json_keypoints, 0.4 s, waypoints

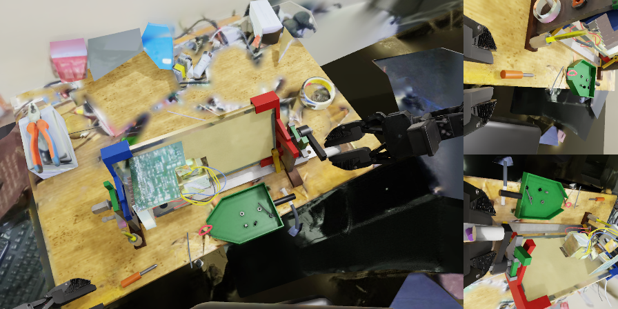R 404 -250 171, 19 75 -63, 89 14 44, 20. L 227 306 55, 27 -76 -59, -94 -33 0, 31. Camera 157 24 823, 40 -9 -91, -21 -98 0
{"right": {"points": [380.9, -339.7, 247.2, 386.2, -252.4, 162.6, 421.5, -246.7, 180.1]}, "left": {"points": [195.0, 396.9, 126.4, 202.9, 297.4, 54.9, 251.3, 314.4, 55.2]}}

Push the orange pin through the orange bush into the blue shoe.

{"right": {"points": [376.9, -340.0, 230.3, 389.5, -252.1, 148.9, 407.6, -249.1, 157.5]}, "left": {"points": [195.1, 396.9, 126.4, 203.0, 297.5, 54.9, 251.4, 314.4, 55.2]}}
